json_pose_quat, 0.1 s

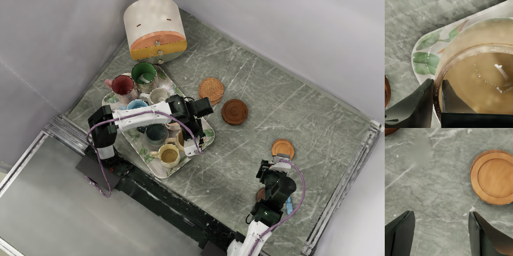R 314 -240 189, 82 40 -42, 44 -90 1, 42. L 261 33 138, -15 -50 -85, -72 64 -25, 6. Camera -21 -125 1439, 22 15 -96, 56 -83 0
{"right": {"position": [0.314, -0.240, 0.189], "rotation": [0.120, -0.820, -0.191, -0.527], "gripper": 0.042}, "left": {"position": [0.261, 0.033, 0.138], "rotation": [0.171, 0.367, -0.889, 0.213], "gripper": 0.006}}

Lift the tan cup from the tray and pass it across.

{"left": {"position": [0.262, 0.033, 0.138], "rotation": [0.171, 0.373, -0.887, 0.214], "gripper": 0.000}}
